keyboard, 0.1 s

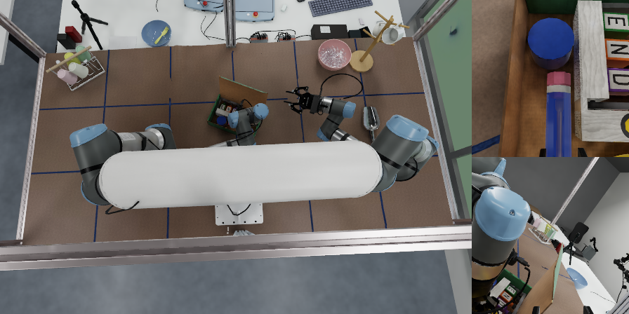R 248 1327 632, -92 21 33, 18 -54 83, 46. L 35 1588 570, -25 96 9, 35 0 94, 35. Camera 1628, -1 97 23, 100 1 0

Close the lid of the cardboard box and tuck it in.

L> a2 r19 w4 x1
